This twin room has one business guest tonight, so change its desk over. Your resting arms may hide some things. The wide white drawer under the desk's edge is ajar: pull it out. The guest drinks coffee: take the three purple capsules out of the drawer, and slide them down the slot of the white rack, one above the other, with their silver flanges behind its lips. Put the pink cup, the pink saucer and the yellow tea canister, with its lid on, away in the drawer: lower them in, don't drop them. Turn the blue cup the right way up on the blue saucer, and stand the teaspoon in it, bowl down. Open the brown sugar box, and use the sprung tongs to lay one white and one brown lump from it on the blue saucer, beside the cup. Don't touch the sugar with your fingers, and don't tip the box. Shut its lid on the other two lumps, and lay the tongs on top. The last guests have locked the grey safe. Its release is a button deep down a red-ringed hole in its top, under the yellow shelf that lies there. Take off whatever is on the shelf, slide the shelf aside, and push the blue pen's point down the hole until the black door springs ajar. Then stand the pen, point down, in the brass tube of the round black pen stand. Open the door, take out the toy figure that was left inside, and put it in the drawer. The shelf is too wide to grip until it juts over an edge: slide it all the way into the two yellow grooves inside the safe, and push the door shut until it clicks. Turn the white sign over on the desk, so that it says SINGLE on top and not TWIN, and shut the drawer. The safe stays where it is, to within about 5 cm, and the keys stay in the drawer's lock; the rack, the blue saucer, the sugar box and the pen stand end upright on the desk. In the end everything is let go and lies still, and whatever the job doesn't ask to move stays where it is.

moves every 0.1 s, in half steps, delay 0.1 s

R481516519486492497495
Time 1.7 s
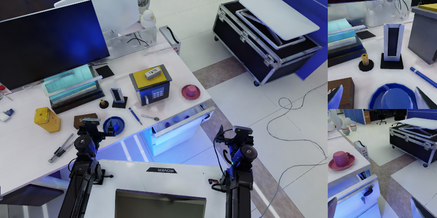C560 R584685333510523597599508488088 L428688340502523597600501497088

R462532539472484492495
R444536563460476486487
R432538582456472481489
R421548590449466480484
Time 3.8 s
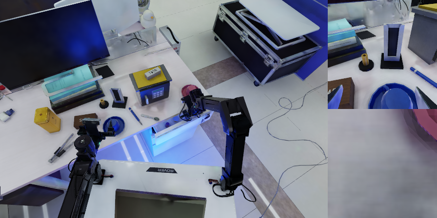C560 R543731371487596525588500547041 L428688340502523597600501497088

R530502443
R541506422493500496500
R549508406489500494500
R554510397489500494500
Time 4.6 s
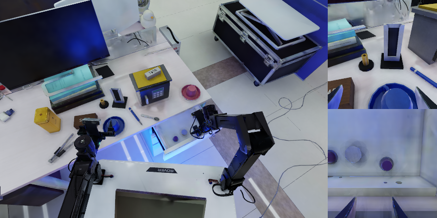C560 R557730344487596524588500547041 L428688340502523597600501497088

R551506403493500496500
R551506403491500495500
R552506401491500495500
R547506410491500495500
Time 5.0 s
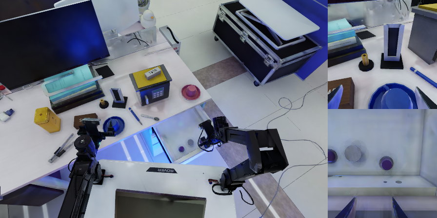C560 R566730328488597523588500547041 L428688340502523597600501497088

R542508416491500495500
R532508431493500496500
R524506445493498496500
R513504466494498499500
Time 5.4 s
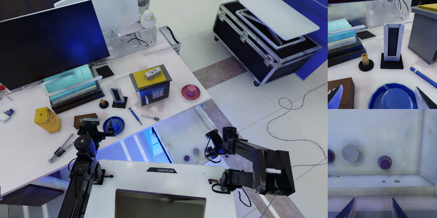C560 R574730315490597521589499546041 L428688340502523597600501497088

R505504482
R498502490
R498502490
R498502490
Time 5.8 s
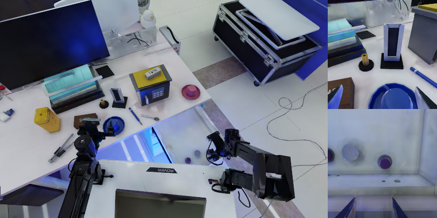C560 R575730313490597520588499547041 L428688340502523597600501497088

R500504491
R499504493
R499502493
R501502494
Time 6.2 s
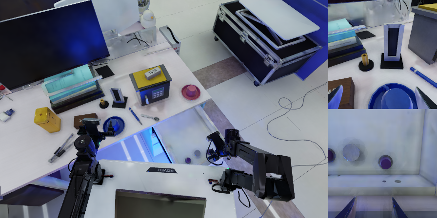C560 R575730313490597520588500547041 L428688340502523597600501497088

R501502494
R500502496
R502502496
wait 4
R494474511
R489450521
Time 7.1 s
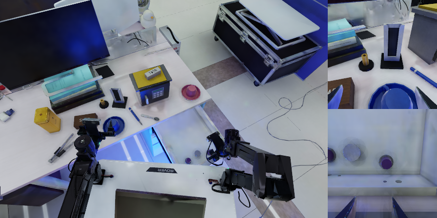C560 R574730312490598519588500547041 L428688340502523597600501497088

R465470531479502489500
R448504534458502478500
R443540527443506468507
R444560520438508463507
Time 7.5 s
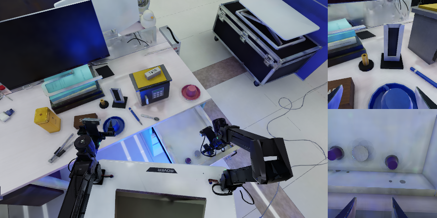C560 R567728317500600498587501550042 L428688340502523597600501497088

R448564513441508462507
R452558509445506467500
R465542506458506473500
R475528500467504481500
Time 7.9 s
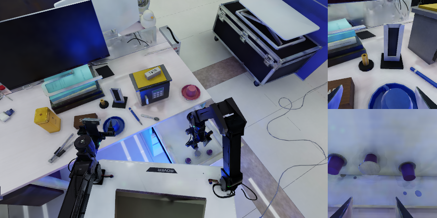C560 R557741321521589461587501549050 L428688340502523597600501497088

R488508498483504489500
R496498495493504496500
R496496498
R495498502
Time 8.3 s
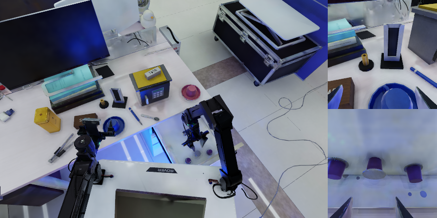C560 R555743320527583451588500548050 L428688340502523597600501497088

R496500503
hold
hold
hold
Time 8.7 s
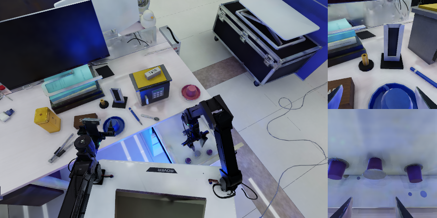C560 R555743321527583451588500547050 L428688340502523597600501497088

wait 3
R499520497
R499540497
R502548492
R507546488
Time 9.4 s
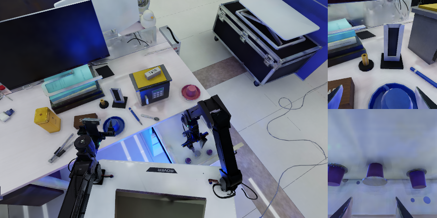C560 R555748319527582450588500547050 L428688340502523597600501497088

R506534489
R503526495
R500514500504498502474
R499506502504498502474
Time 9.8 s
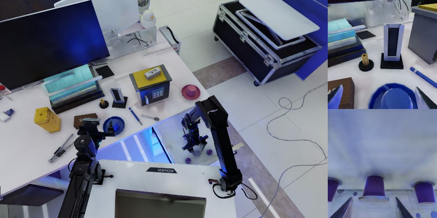C560 R556753317527582450588500547044 L428688340502523597600501497088

R498502504504500502486
R498502504504500502489
R497502505504500502489
R497502505504498502489
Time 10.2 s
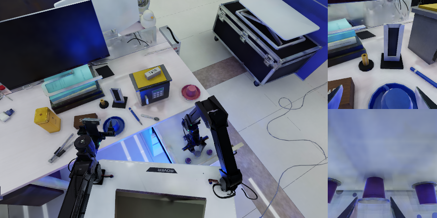C560 R557754316527582450588500547037 L428688340502523597600501497088

R497502505
R499502506
R497502505
R497502505
R497502505
R498502504
R498502504
R497476505502498505490
R497450505501494512490
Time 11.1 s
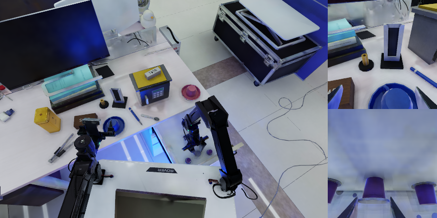C560 R556753317526584451588500547037 L428688340502523597600501497088

R495444502494480533490
R496456495486468552490
R494472499489458564490
R488482505495452570490
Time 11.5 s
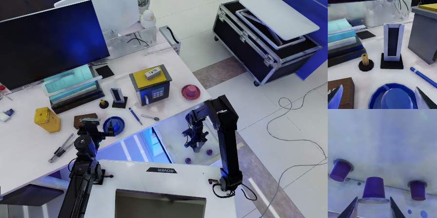C560 R554746321510589455579520558037 L428688340502523597600501497088

R487492511501450571490
R486498513508448570490
R489500517518448568490
R490498519524448567490
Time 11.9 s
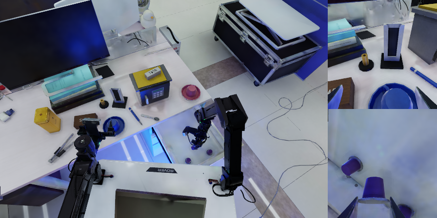C560 R552745325484590459543544579037 L428688340502523597600501497088

R491500525530450563490
R491502525535450562490
R493512526542450558490
R495520527545452555490
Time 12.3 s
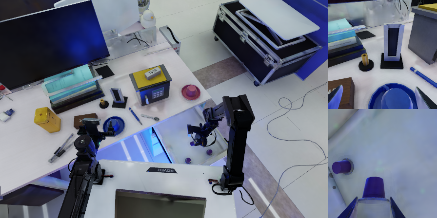C560 R552746332460587471501531595037 L428688340502523597600501497088

R496524520541458546490
R495524518536464539490
R495532504521478525490
R494538495506490514490
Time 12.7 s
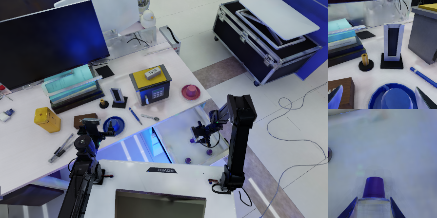C560 R552752338444581483472501596037 L428688340502523597600501497088

R495524488496498507490
R493506487495500504490
R495496488494502503490
R496496486494502503490
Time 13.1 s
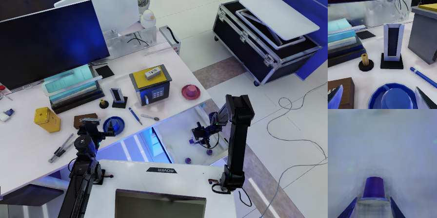C560 R552756338442580484469497595037 L428688340502523597600501497088

R496496486494500503490
R496498486494500503490
R497498489494500503490
R497498492
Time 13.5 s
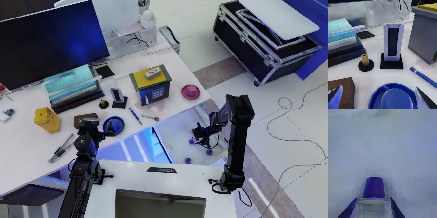C560 R552756337442579483469498595037 L428688340502523597600501497088

R499500493
R500500496
hold
hold
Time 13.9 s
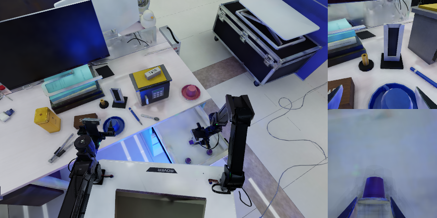C560 R551755337441579482469499595037 L428688340502523597600501497088

hold
R500500500500500500515 L532494499497508501500
R500500500500502500515 L563490497496518503500
R505470503501502498510 L597478497496524503492
R511438508 L616472498499526502492
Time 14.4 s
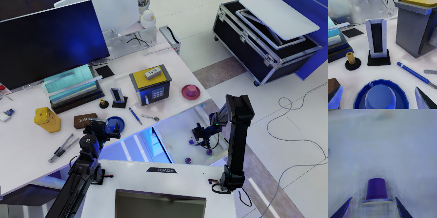C560 R551755336441578481470500595050 L438689339513528595599504485087

R522402541517504489500 L632472499500526500491
R527388560531508480500 L632474502502524496494
R532382578540510471494 L639478503500528496492
R534382581541512470494 L641482502500530496494
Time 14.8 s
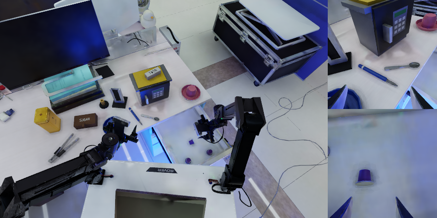C560 R555736345446584495472488595049 L465689337533535588592507463075

R534382581542514468493 L642504500498532495492
R533380583542514468495 L641522498497534496494
R533384583541514470494 L633544496496538495492
R532386580540514471500 L628556497496538495494
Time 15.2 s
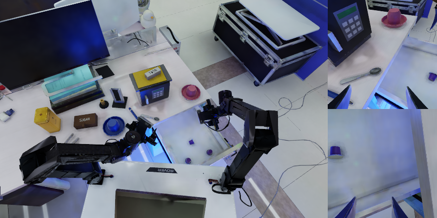C560 R560713360462590522474467591040 L491695337550540577582507443065

R526412561531512476500 L617574496496538498493
R521432547524510481500 L610582497497538496495
R516464526513508489500 L604588496496538498493
R510480516509504496500 L602588495496538498495
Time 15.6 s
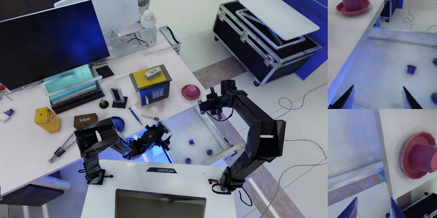C560 R564699369475589539474455586038 L512714335566546560565504424057

R506490510506504497500 L602590495498536499492
R504490509506502497500 L600594494497536501494
R503490511506502497500 L593590495496536500493
R505488512506502497500 L587586494496534500495
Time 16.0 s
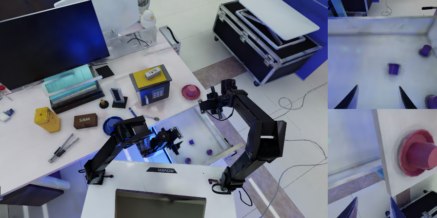C560 R564698370476589540474455586038 L531734334577549541547502412047

R504492509 L565568493496528503500
R501494507 L546552495498520504500
R500496504 L526524498499510502500
L509508500
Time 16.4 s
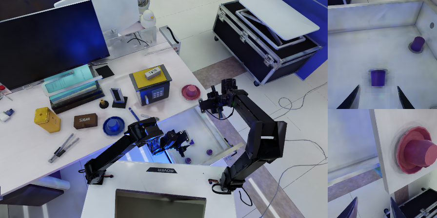C560 R565697371477588541475454585038 L543747333582551528532500405044

L502498501
L502496501
L502496501
hold
L502496501
hold
L502496501
L502496501
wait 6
L506520505500496500500
L511538513501492498500
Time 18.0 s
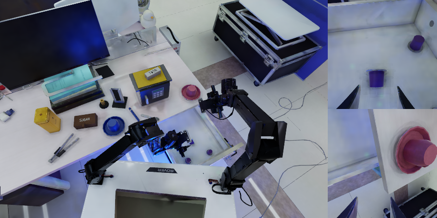C560 R565697371478588542475453585038 L544748333582551527531500405044

L517548516500492500500
L523542517499494502500
L523526512
L515524506
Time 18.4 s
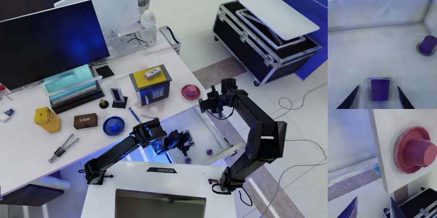C560 R565697371478588542475453585038 L548754337582549529534500406044

L504520502496498503468
L497514501499496502468
L494512499499496502482
L494510499499498502487
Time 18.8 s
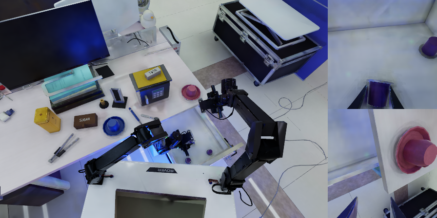C560 R565697371478588542475453585038 L550755337582550529534500406026

L494510499499498502487
L494510499499498502487
L496510500
L496510500
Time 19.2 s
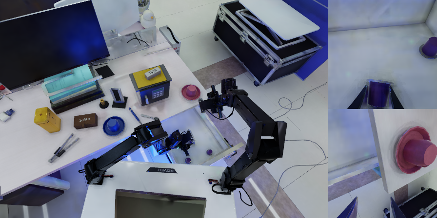C560 R565697371478588542475453585038 L550755337582549530534500406026

L496508500
L495508497
L494508499
L496508498
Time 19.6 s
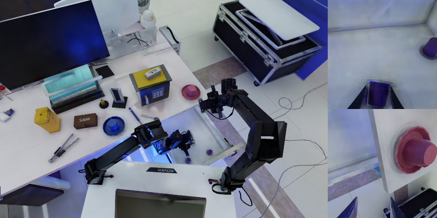C560 R565697371478588542475453585038 L550755337582549530535500406026

L496508498
L496508498
L496508498
L489478503
L484448510498498504490
L455416504496486503490
L436384502498476495490
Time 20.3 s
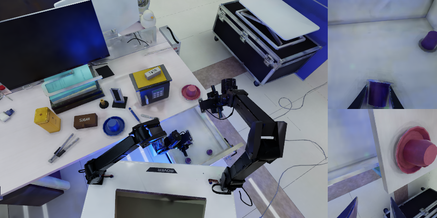C560 R565697371478588542475453585038 L545753336578555530537500407026

L426370499499468493490
L422372498497464492490
L417376495497464492490
L413380493497464494490
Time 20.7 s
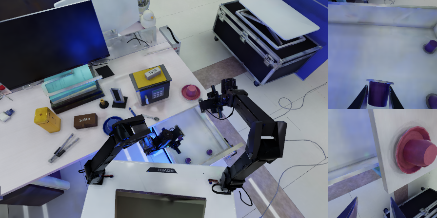C560 R565697371478588542475453585038 L527733335568558544555499417026

L408388499496462495490
L402396502496462495490
L387414513495462497490
L381426521494460499490
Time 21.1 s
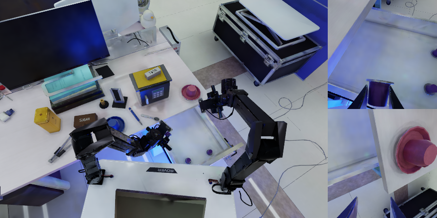C560 R565697371478588542475453585038 L507714334555560557574497432026

L374440533496460500490
L374450538496462500490
L376450548495464502490
L381444555496466500490
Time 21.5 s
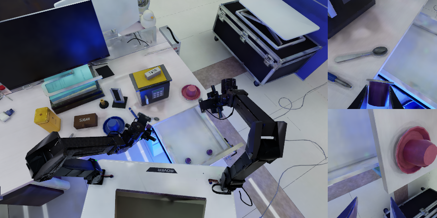C560 R565697371478588542475453585038 L481704340536565567589497455026

L393434561496468500490
L401426568497468501490
L409418574497470501490
L413416579497470501490
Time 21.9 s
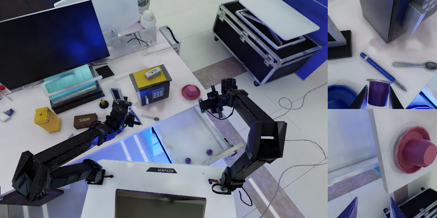C560 R565697371478588542475453585038 L458694353516569571598498480026

L421418578500472500490
L423422573500474500490
L442436558500480500490
L462448543503486499490
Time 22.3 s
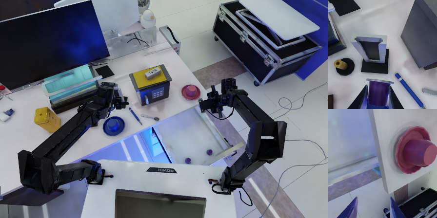C560 R565697371478588542475453585038 L440681366499572569600500502025

L485468524504494500490
L499476515507500499490
L502480513508502497490
L502478513508502497490
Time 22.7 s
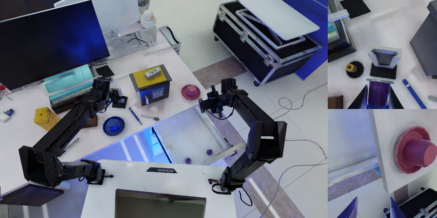C560 R565697371478588542475453585038 L437679369495574567600501506025

L505476512509502496490
L507476513509502496490
L506482510508502497490
L503486506505502498490
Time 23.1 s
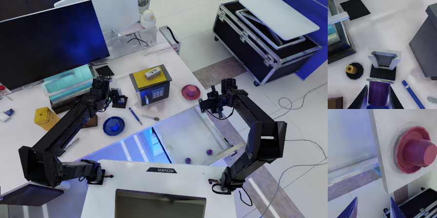C560 R565697371478588542475453585038 L437677370496573568600500506025

L503492504
L501496503
hold
hold
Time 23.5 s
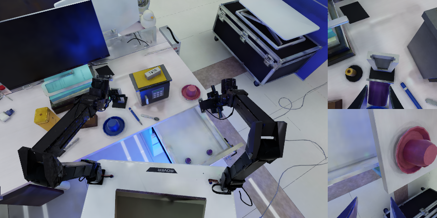C560 R565697371478588542475453585038 L437676371497572570600500505025

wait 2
L501494523
L502490544500502500490
L502496544
L502504535
L502512522
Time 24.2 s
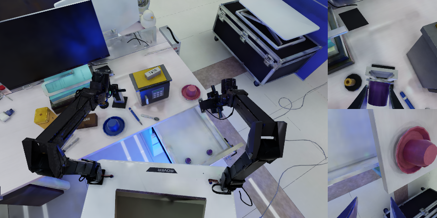C560 R565697371478588542475453585038 L438674378497571570600499505025

L500518513
L499524506
L501532503
L501534498
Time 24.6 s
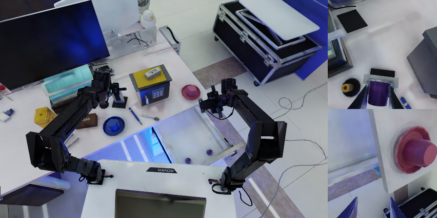C560 R565697371478588542475453585038 L438677381497571570600499504025

L501534498
L500542500
L502548501
L502560501497502501490
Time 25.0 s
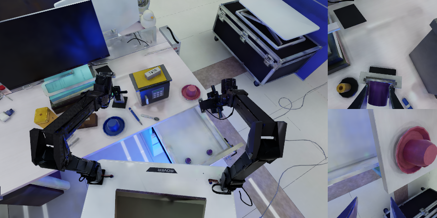C560 R565697371478588542475453585038 L438683380497571570600499504025

L502568501
L500574500
L499572502
L499566502
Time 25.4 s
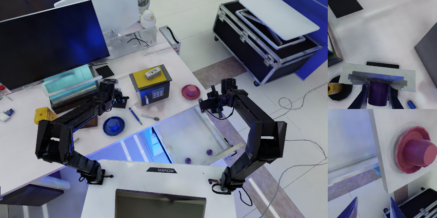C560 R565697371478588542475453585038 L438696380498572569600500504025

L501558503
L501534503
L500512500
hold
